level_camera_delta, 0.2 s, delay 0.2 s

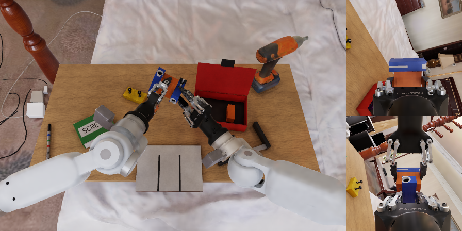R 13 643 455, -61 -10 79, 36 -92 16, 30. L -24 631 467, 40 31 86, 36 -92 17, 60. Camera 987, 0 87 50, 100 1 0

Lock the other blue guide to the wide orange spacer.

R498498501486495505488 L500500501513505494488
